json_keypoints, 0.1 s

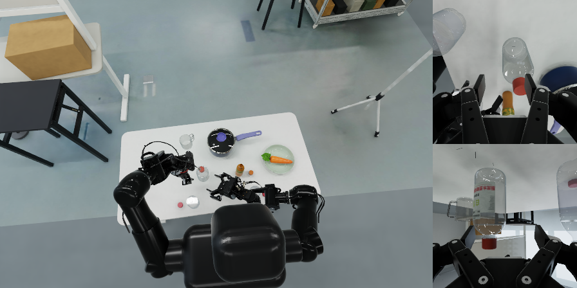R 323 57 126, 50 73 -47, -82 57 0, 87. L 358 158 197, 4 -29 -96, 100 7 2, 55. Camera 46 40 1272, 40 -3 -92, -9 -100 -1
{"right": {"points": [263.3, -29.8, 182.5, 367.1, 27.2, 126.0, 279.2, 87.5, 125.7]}, "left": {"points": [353.6, 192.7, 311.8, 395.9, 160.6, 197.8, 320.9, 155.3, 196.3]}}

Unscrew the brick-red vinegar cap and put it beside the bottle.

{"right": {"points": [263.3, -28.0, 181.9, 367.3, 28.4, 124.7, 279.1, 89.3, 124.9]}, "left": {"points": [355.0, 191.5, 311.6, 398.0, 159.3, 197.7, 322.0, 153.5, 196.2]}}
